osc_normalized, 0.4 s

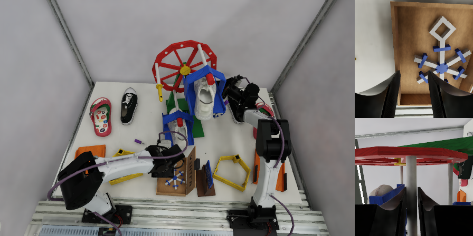R 550 -129 251, 59 80 12, -4 17 -98, 14. L 171 81 45, 34 -2 -94, 2 -100 3, 40. Camera -127 33 931, 57 0 -82, 3 -100 3

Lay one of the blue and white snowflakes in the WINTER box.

[0.000, 0.000, 0.000, 0.000, 0.000, 0.000, 1.00, -0.002, 0.041, 0.003, -0.004, 0.003, -0.006, 0.08]
